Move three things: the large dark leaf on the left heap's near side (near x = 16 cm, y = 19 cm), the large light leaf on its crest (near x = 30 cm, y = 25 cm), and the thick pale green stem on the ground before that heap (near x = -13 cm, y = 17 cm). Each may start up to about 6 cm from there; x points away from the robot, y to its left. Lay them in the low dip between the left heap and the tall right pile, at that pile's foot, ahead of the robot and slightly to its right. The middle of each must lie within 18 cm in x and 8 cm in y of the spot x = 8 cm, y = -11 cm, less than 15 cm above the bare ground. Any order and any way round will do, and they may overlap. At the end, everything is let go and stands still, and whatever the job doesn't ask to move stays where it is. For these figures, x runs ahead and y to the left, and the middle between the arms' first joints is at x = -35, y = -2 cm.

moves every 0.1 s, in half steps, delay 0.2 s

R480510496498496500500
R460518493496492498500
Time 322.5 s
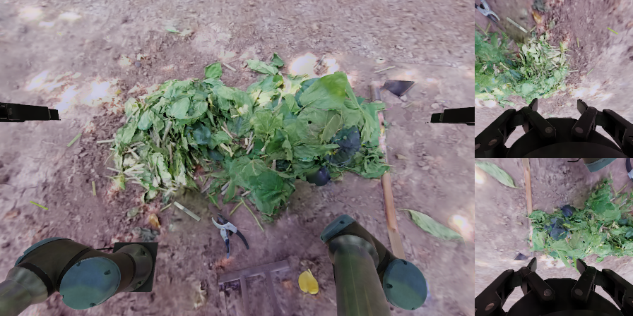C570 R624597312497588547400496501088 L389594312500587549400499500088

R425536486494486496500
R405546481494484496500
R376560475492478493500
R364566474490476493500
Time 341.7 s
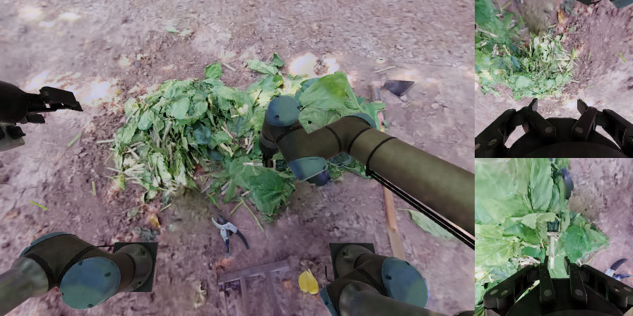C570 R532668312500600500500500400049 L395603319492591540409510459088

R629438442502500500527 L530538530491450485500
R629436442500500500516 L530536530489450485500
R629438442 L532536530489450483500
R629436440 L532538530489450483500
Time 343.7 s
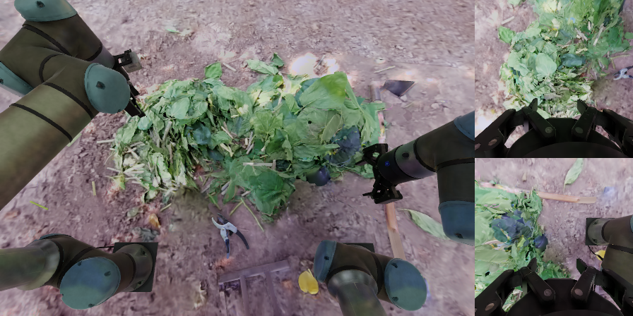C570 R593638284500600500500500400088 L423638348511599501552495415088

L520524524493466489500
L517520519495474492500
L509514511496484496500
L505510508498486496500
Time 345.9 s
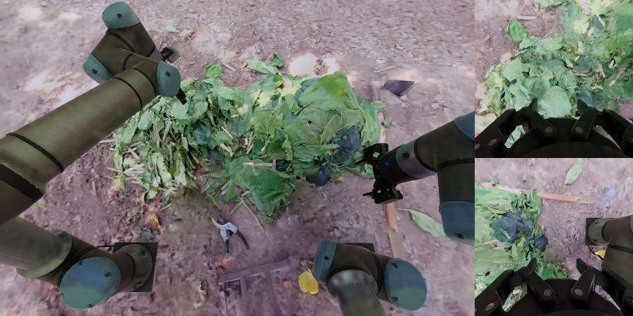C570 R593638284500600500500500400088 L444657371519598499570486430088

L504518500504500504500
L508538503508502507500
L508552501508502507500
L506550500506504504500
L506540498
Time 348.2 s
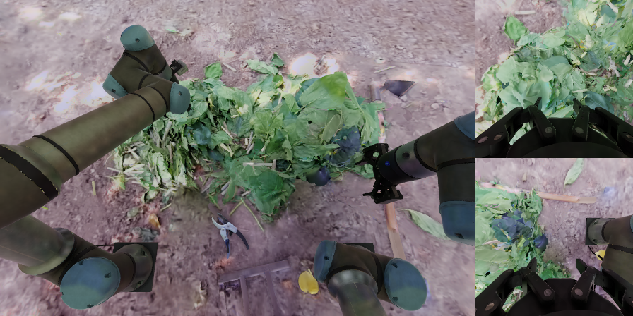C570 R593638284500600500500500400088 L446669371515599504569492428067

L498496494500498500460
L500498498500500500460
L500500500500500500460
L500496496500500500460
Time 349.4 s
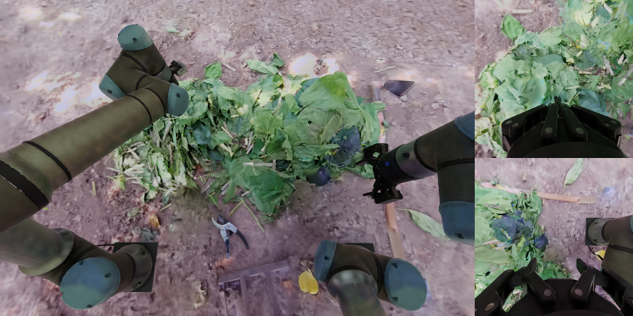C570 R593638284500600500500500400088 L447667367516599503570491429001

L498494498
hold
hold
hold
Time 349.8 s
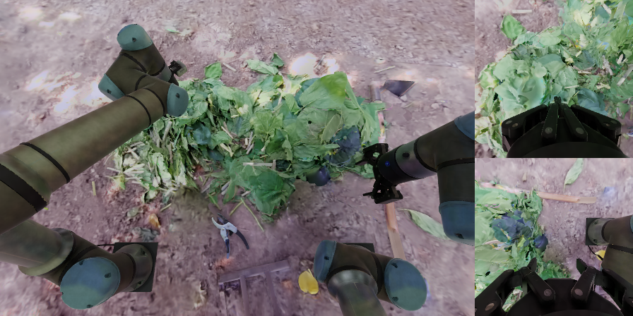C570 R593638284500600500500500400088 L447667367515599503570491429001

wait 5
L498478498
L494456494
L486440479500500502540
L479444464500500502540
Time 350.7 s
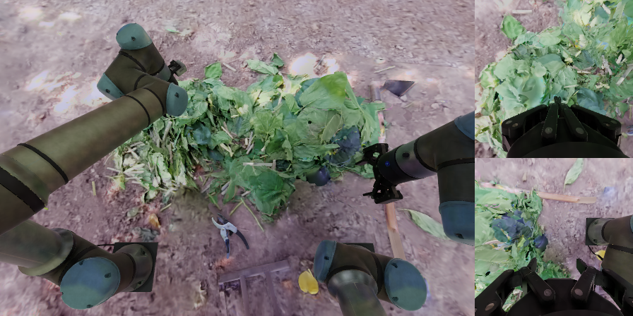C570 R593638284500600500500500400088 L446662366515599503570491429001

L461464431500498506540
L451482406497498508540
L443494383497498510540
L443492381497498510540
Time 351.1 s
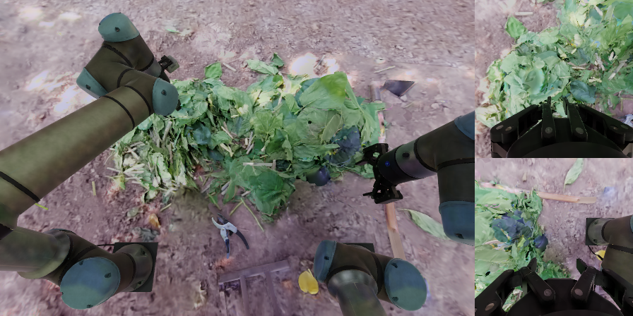C570 R593638284500600500500500400088 L440656356512599502570493429042

L446494390497498510532
L453494404497498508519
L467496431498500506506
L476498448
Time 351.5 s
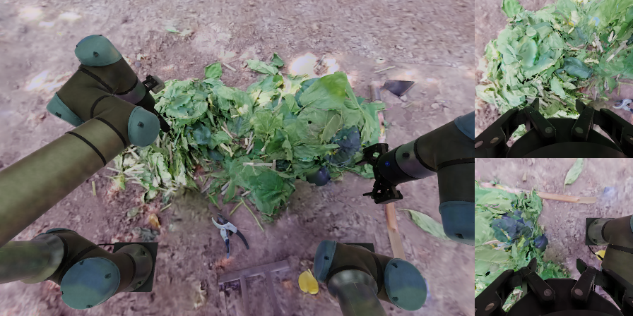C570 R593638284500600500500500400088 L429655334506600500572496430088

L488500477
L495500490
hold
hold
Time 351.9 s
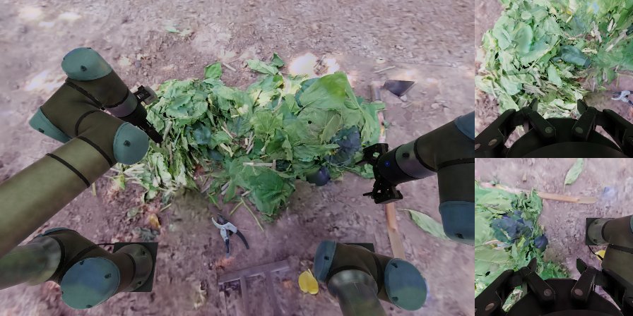C570 R593638284500600500500500400088 L427654329505600500572496430088

L496504500500490500500
L490506497498482498500
L482512495496468496500
L477514490496460494500
L471520488497452492500
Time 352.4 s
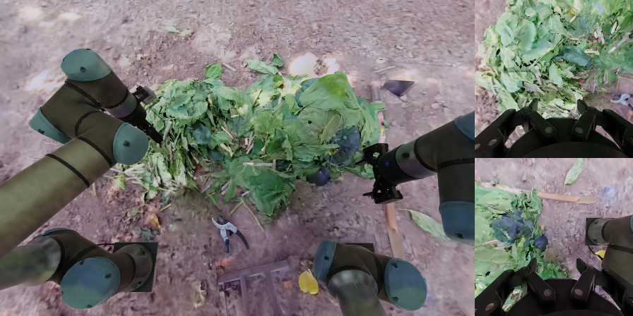C570 R593638284500600500500500400088 L425655329506600499578495437088

L469520488497448492500
L471520490495452492500
L475516490495458492500
L481512493496470494500
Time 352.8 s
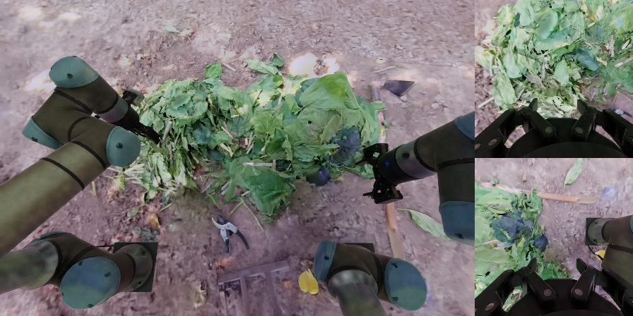C570 R593638284500600500500500400088 L420659327512599499594489467088

L486510495498478496500
L494504498500488498500
hold
hold
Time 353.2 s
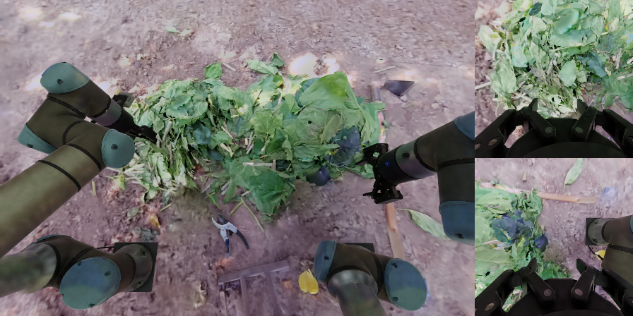C570 R593638284500600500500500400088 L417661326514599500597486479088

hold
hold
L515508517493496508479
L531516534487490515478
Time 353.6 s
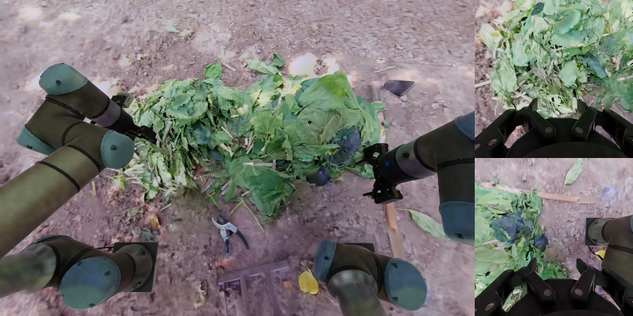C570 R593638284500600500500500400088 L417661326515599500597486479088

L554524556480486525480
L561530565478482528500
L567532569476482530500
L567532569474480530500
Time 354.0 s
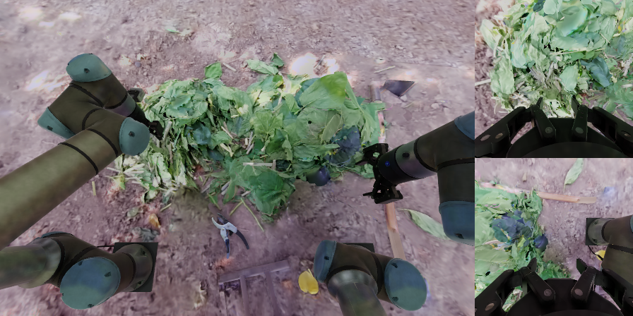C570 R593638284500600500500500400088 L425664334503600491599496488066

L554524554478486524500
L543520543485488519500
L521510520493496510500
L511506511
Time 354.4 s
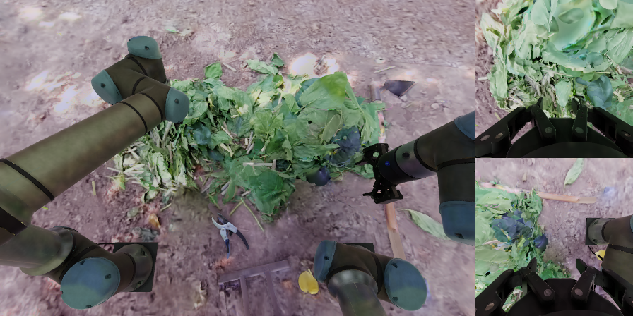C570 R593638284500600500500500400088 L435669345488596476599512498066

hold
hold
L500514496
L498528494
L497536490
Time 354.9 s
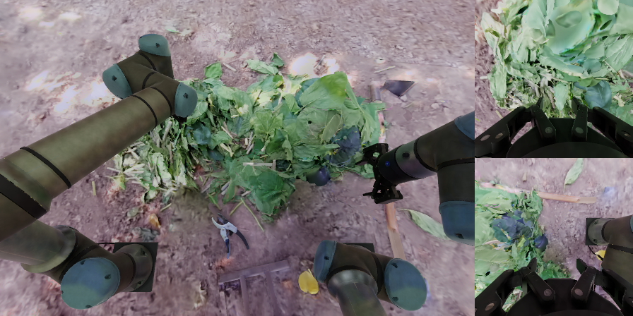C570 R593638284500600500500500400088 L436670345487596476599513498066

L497534492
L499526492
L498520494
L500516496
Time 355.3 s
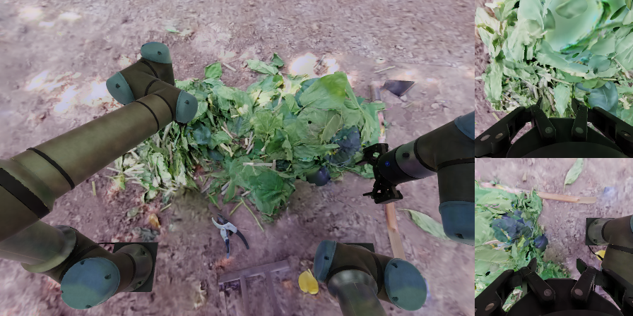C570 R593638284500600500500500400088 L435675344487596476599513498066

L498516496
L498516496
L498516496
L500510498
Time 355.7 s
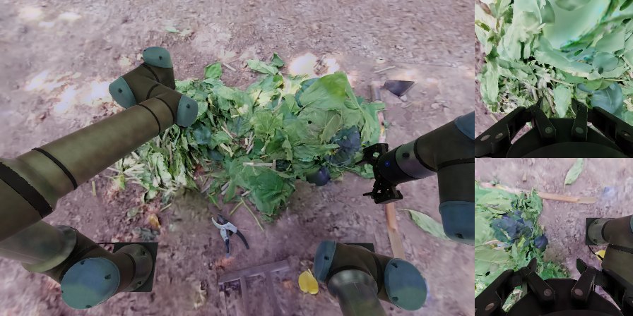C570 R593638284500600500500500400088 L435678343487596476599513498066

L500506498
hold
hold
hold
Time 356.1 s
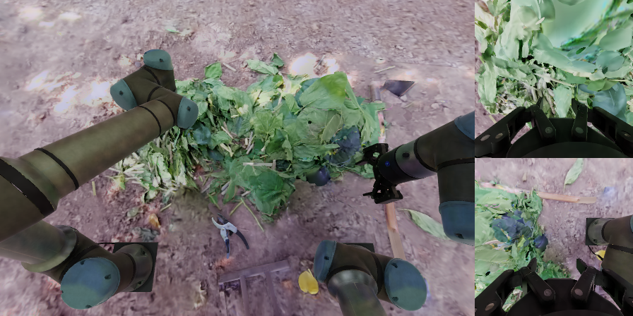C570 R593638284500600500500500400088 L435679343487596476599513498066

hold
L494502500500500500482
L488502499500500500482
L488500499500500500460
L494498502500500500460
L498498502500500500460
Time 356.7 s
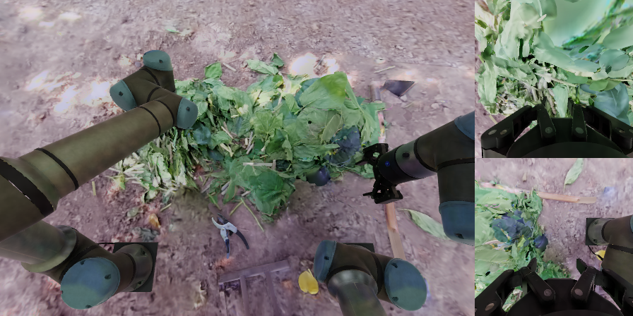C570 R593638284500600500500500400088 L433679343487596475599513498047

L498498502500500500471
L498500502500498500487
L498500500500498500493
L500500500500500500495
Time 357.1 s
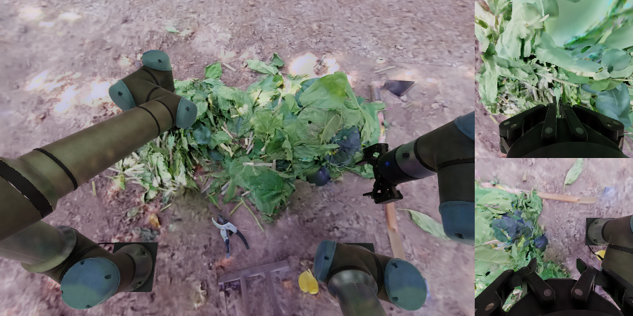C570 R593638284500600500500500400088 L433679343487596475599513498006

L500500500500500500495
L500500500500500500495
hold
hold
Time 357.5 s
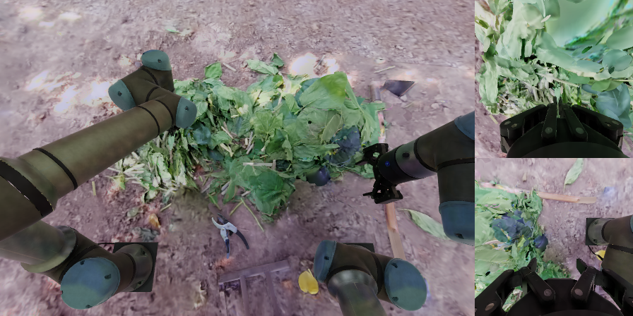C570 R593638284500600500500500400088 L433679343487596475599513498005

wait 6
L502488502
L502476502
L504460502
L504452500
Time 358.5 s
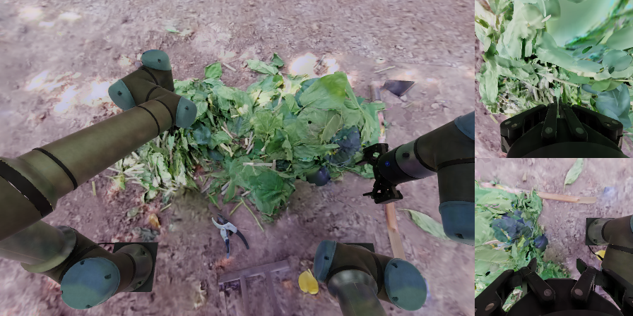C570 R593638284500600500500500400088 L433677343487596475599513499004

L504430498
L504414496
L506402494
L506402494
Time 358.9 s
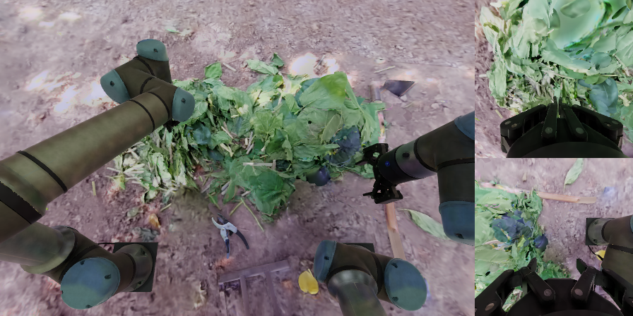C570 R593638284500600500500500400088 L434665342487596475599513499004

L506418494
L504432496
L504464498
L502482500
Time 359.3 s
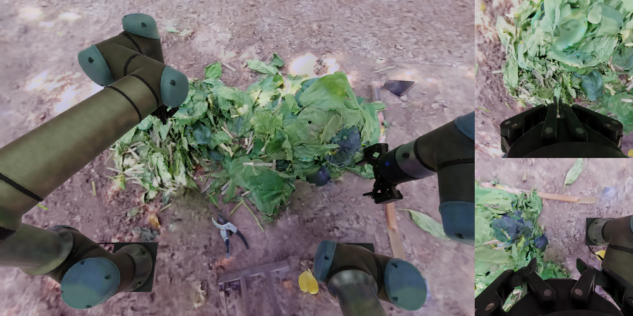C570 R593638284500600500500500400088 L434652341487596475599513499004

hold
hold
L517500493504508502496
L529500488508514505495
L554502476513526509495
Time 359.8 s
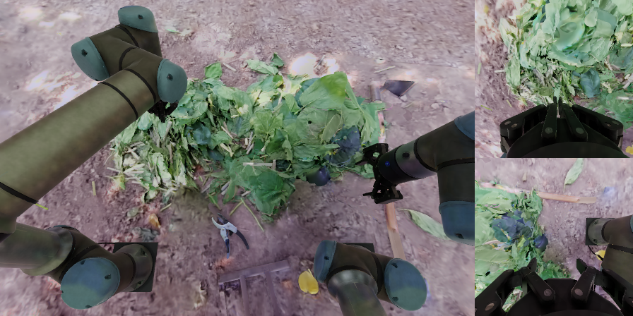C570 R593638284500600500500500400088 L436650341486596477599514497005

L564502471517532509495
L581502464521538512495
L583502464523540512495
L587502464523540514495
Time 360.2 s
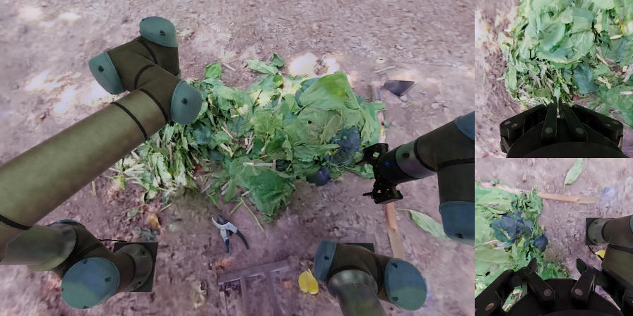C570 R593638284500600500500500400088 L446650337478597488596520482005

L585504464523540514495
L585502464523540514495
L585502462523542514495
L587502462523542514495
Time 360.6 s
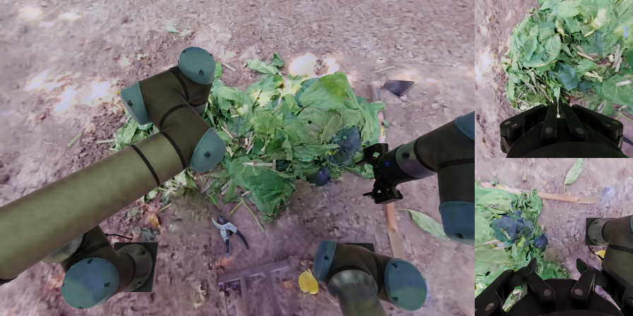C570 R593638284500600500500500400088 L461651330469595509587532462005

L587502462521542514495
L585504462523540514495
L585506462523540514495
L583514460523540514495
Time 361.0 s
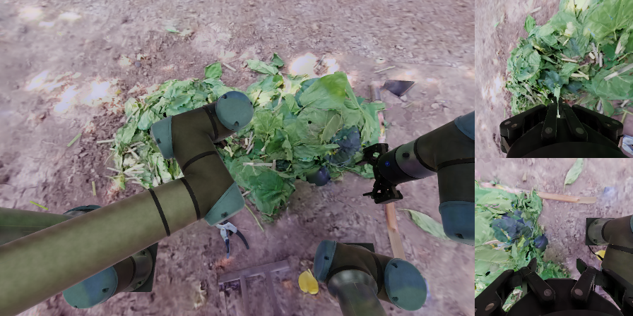C570 R593638284500600500500500400088 L477651324467589530572545447005

L583518460521542514496
L582530456521542514495
L582536454523542514495
L580544450523540514495
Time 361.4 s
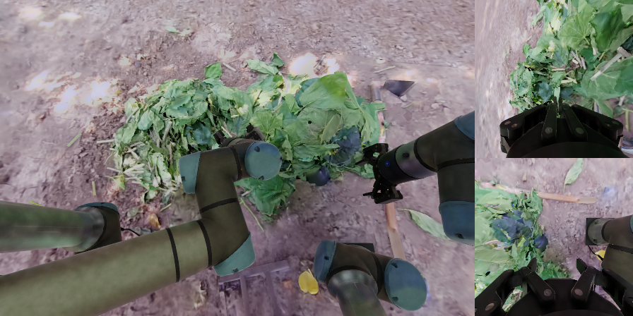C570 R593638284500600500500500400088 L492654316470581551552558438005

L580548450523540514495
L578552450523540514495
L578552450523542514495
L578552450523542514495
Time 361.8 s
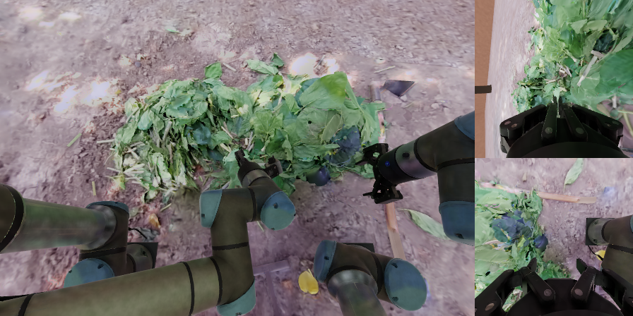C570 R593638284500600500500500400088 L507662308479570568531571437005

L578552448521540514495
L570552453521538514495
L563550457521536514495
L542552471513524509495
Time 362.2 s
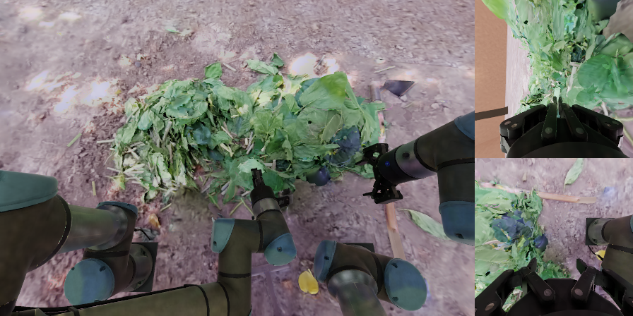C570 R593638284500600500500500400088 L521671298493559581510581442005

L528554480508514505495
L509560493
L504562496
L500552500
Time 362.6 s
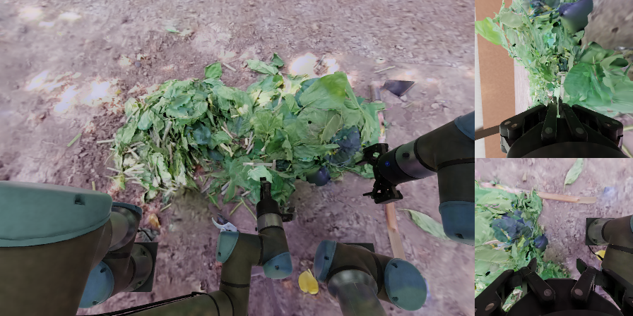C570 R593638284500600500500500400088 L527681294500553585500585447005

L500538500
L498526500
L498524500
L498516500
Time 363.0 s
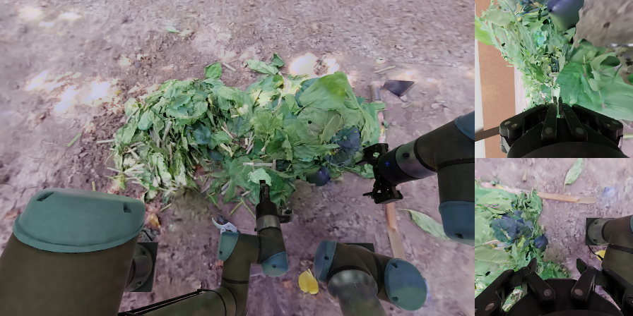C570 R593638284500600500500500400088 L527689294500553585500585447005

L498508500
L500500500500500502525
L500500500500500502525
L500500500500500500525
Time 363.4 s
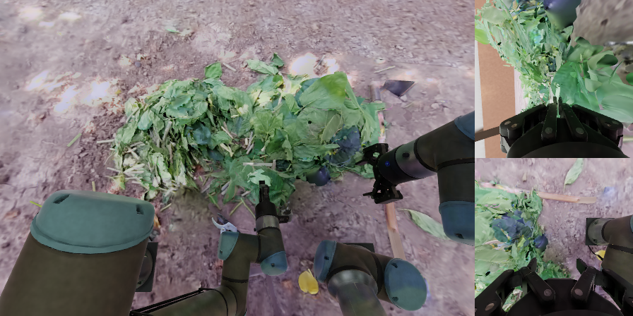C570 R593638284500600500500500400088 L527690294500553585500585447005

L500500500500500500512
hold
hold
hold
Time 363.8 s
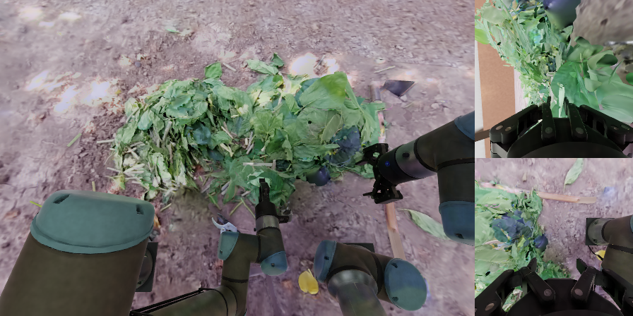C570 R593638284500600500500500400088 L527690294500553585499585447030

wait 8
L499492488
L500484474
L501476464
L501476462
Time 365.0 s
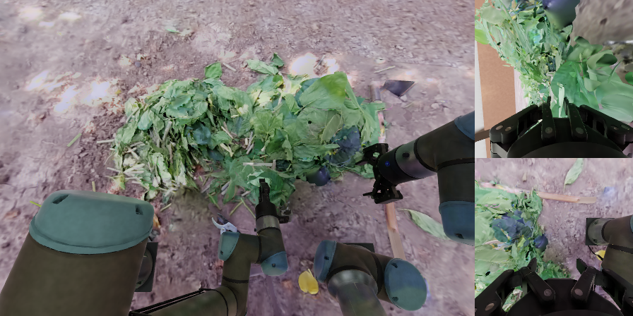C570 R593638284500600500500500400088 L527689292500553585499585447030

L498472470496504500500
L498470474494506502500
L491460487481518509500
L488452493473526514500
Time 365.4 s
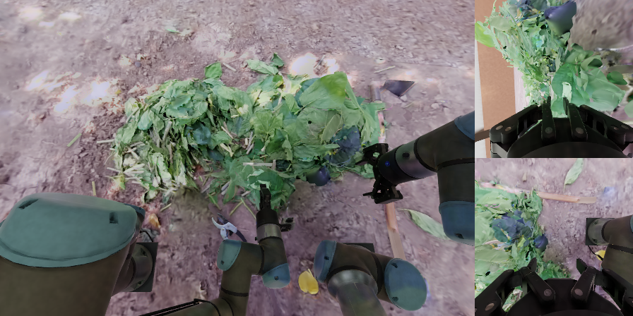C570 R593638284500600500500500400088 L526684287501555584498584445030

L482442505465534517500
L479442506465534517500
L475448514465536517540
L471454518465536517540
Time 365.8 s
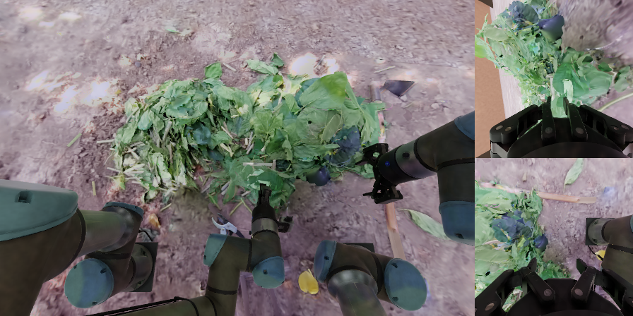C570 R593638284500600500500500400088 L524674287510572569477569431031

L455464539463536517540
L444470552463536517540
L435478569463536517529
L432484571465536517516
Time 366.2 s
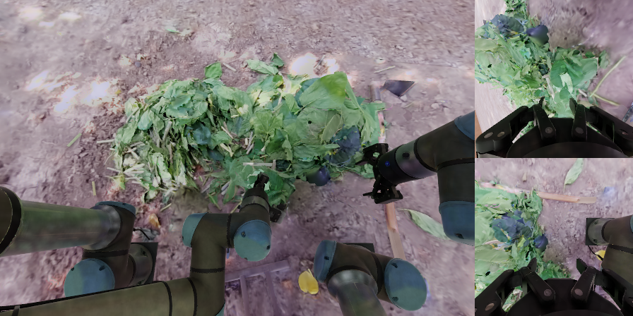C570 R593638284500600500500500400088 L517668292514586550456550426072

L430488577462536519500
L428488575462536519500
L428490577462536519500
L426492575463536517500
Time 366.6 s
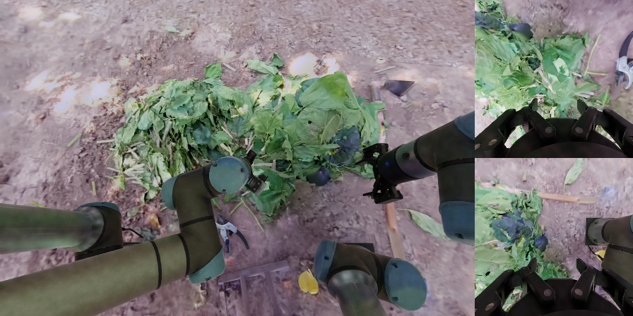C570 R593638284500600500500500400088 L503665307512597522433524430088

L424498576465536517500
L420502578465534517500
L407512585467532518500
L397518594467532518500
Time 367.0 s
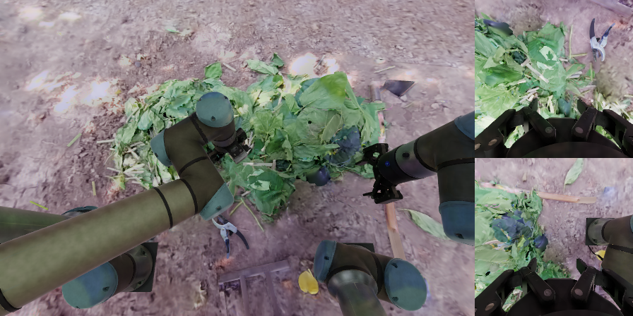C570 R593638284500600500500500400088 L491665319504600501418504442088

L399524589471528514500
L408524579473526512500
L432520557479518508500
L449514544485514507500
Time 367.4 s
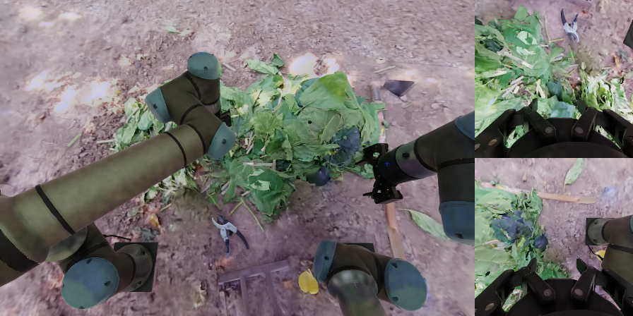C570 R593638284500600500500500400088 L474668334493598482410486459088

L474508522494506504500
L487504509
hold
hold
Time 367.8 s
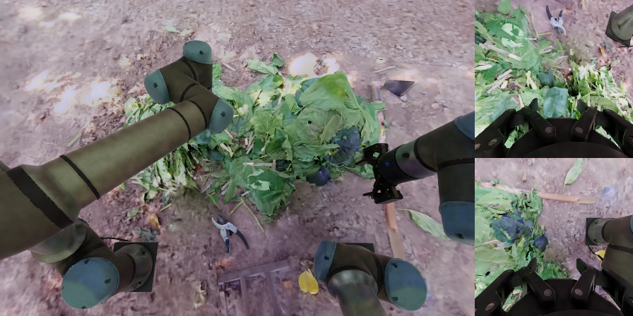C570 R593638284500600500500500400088 L467669340489597476408481466088

hold
L493524491498510498500
L485544483496520496500
L483554481496522496500
L487548483498516498500
L493536489498508498500
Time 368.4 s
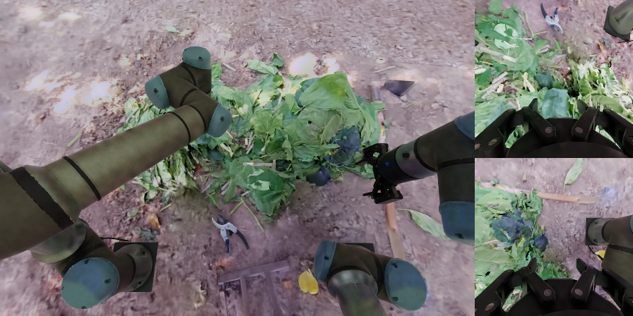C570 R593638284500600500500500400088 L465675337489596476405483474088

L495528492
L498520496
L496518496
L496516496
